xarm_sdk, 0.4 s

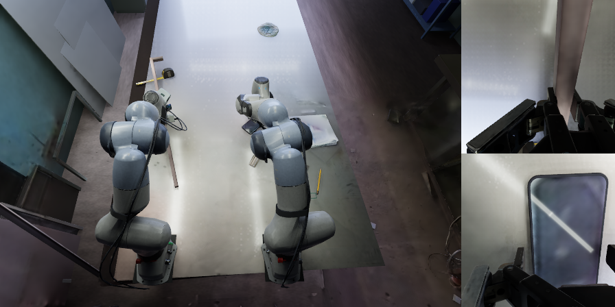R 716 -206 20, 0 -1 -100, 71 70 -1, 88. L 762 355 66, 48 12 -87, -23 97 1, 20. Camera -190 -29 1216, 50 -2 -87, -1 -100 2
right.set_servo_cartesian([715.5, -206.0, 19.8, -179.6, 0.3, 134.4])
right.set_gripper_position(850)
left.set_servo_cartesian([762.1, 355.0, 66.2, 179.6, 29.9, -166.8])
left.set_gripper_position(190)

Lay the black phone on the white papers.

right.set_servo_cartesian([717.3, -205.2, 6.8, -179.9, 0.0, 134.5])
left.set_servo_cartesian([760.8, 355.2, 66.8, 179.6, 29.9, -166.7])
left.set_gripper_position(0)
